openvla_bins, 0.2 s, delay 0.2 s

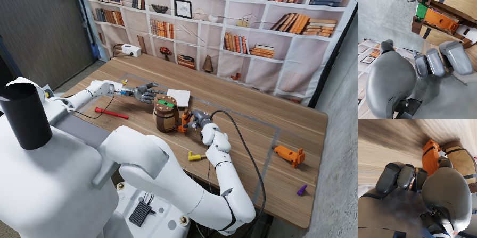R 44 22 1184, -45 43 78, -46 64 -62, 41, tips -64 -139 233, -63 -193 232, -28 -136 138, -7 -141 132, 7 -152 120. L -100 -151 1233, 70 10 -71, 59 48 65, 61, tips -73 131 222, -73 205 222, -32 148 125, -15 158 120, 5 162 111. Camera 965, 0 -68 -73

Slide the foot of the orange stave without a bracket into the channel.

124 128 130 128 128 128 0 128 128 128 128 128 128 128 128 128 128 128 128 128 128 128 128 128 128 128 128 128 171 128 128 128 128 128 128 128 128 128 128 128 128 128 128 128
